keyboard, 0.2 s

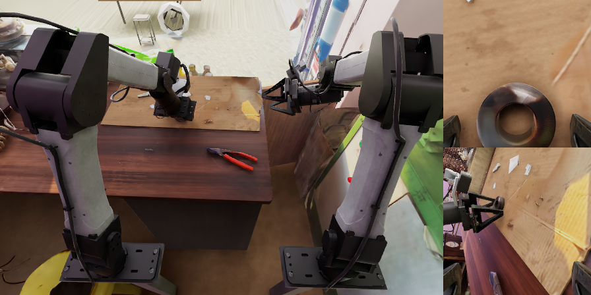R 149 449 540, -90 37 25, 44 82 36, 83. L -148 522 555, 9 90 44, 98 0 -21, 83. Camera 543, -1 79 62, 100 1 0

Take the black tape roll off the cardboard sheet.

L> x42
